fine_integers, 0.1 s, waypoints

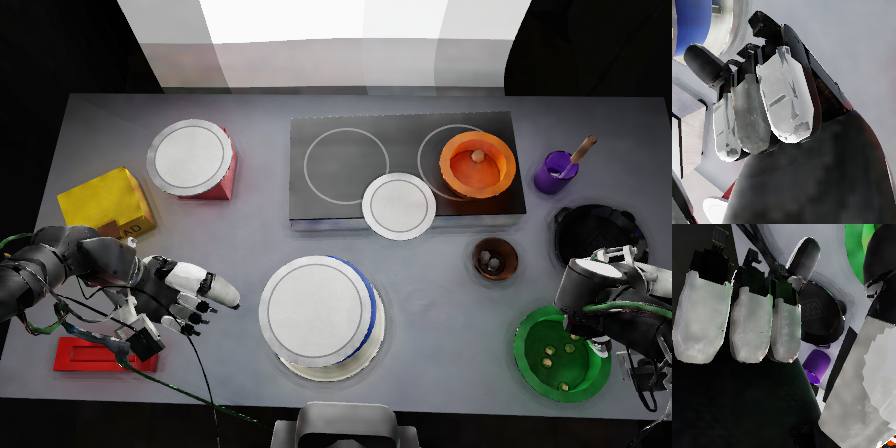R 265 -384 112, -10 18 -98, -46 86 20, 37, tips 43 103 67, 46 40 74, 26 75 5, 39 74 -10, 51 73 -28. L 312 177 128, 5 -99 -14, -2 14 -99, 22, tips 19 -96 76, 19 -47 77, 18 -73 13, 35 -73 3, 51 -72 -7. Camera 150 -8 870, 36 4 -93, 2 -100 -4
26480,-38393,11171,7436,-29810,-3019,3721,4346,10344,6749,4648,3977,7359,2567,7459,493,3914,7418,-977,5146,7298,-2790,31161,17668,12751,-685,23556,-20364,2248,1934,-9593,7602,1937,-4709,7689,1757,-7298,1330,3463,-7261,278,5125,-7167,-715

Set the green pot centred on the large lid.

26413,-38311,9008,5500,-30280,-3139,4289,4357,10218,6727,4648,4115,7322,2567,7459,493,3913,7418,-978,5143,7298,-2793,33183,19168,12449,-2447,22785,-19540,2833,1935,-9585,7601,1938,-4718,7686,1752,-7298,1323,3463,-7261,278,5125,-7167,-715
